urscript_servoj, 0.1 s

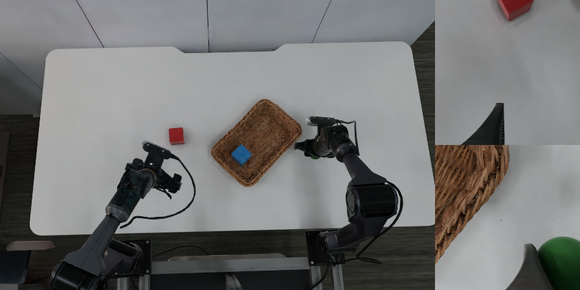R joints 1 98 -51 -5 44 12, 292 -305 91, 3 0 -100, -13 -99 0, 43. L joints -25 70 -41 1 45 -1, 230 198 192, 29 -13 -95, -41 -91 -1, 98. Camera 5 36 1336, 26 -1 -97, -6 -100 0
servoj([0.0187, 1.7120, -0.8896, -0.0833, 0.7594, 0.2156]) # right
rq_move(144) # right
servoj([-0.4411, 1.2291, -0.7072, 0.0110, 0.7883, -0.0180]) # left
rq_move(2) # left

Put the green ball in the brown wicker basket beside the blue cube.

servoj([0.2503, 1.7471, -1.0712, -0.1144, 0.8378, 0.3996]) # right
rq_move(203) # right
rq_move(0) # left
